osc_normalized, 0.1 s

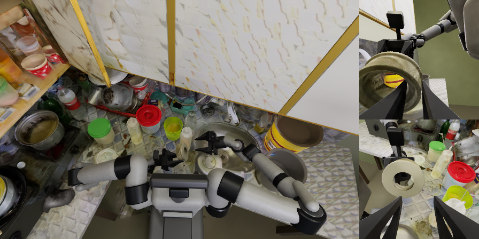R 236 -88 339, 7 91 -41, 99 -1 14, 48. L 179 -12 299, -6 -91 41, -99 1 -12, 22. Camera -149 10 1167, 54 -1 -84, 1 -100 2

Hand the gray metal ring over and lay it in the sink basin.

[0.000, 0.000, 0.000, 0.000, 0.000, 0.000, -0.06, 0.004, 0.000, 0.007, -0.001, -0.006, 0.001, 0.64]
